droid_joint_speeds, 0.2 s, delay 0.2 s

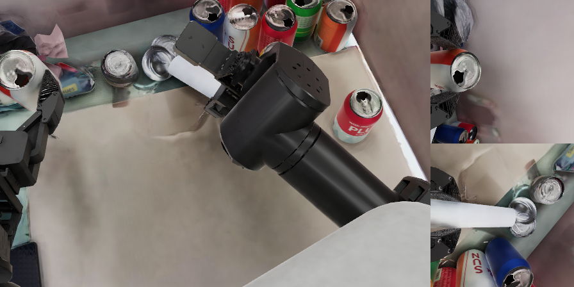R joints -28 -4 35 -91 31 78 37, 536 -84 57, 45 11 -88, 62 -75 22, 39. L joints 8 9 3 -132 8 45 -12, 535 198 264, 94 -25 -25, -26 -97 0, 62. Camera 147 35 885, 33 -9 -94, -27 -96 0

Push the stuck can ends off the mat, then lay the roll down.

[0.52, 0.10, -0.21, -0.63, 0.16, -0.02, -0.36, 1.00, 0.00, 0.00, 0.00, 0.00, 0.00, 0.00, 0.00, 0.77]
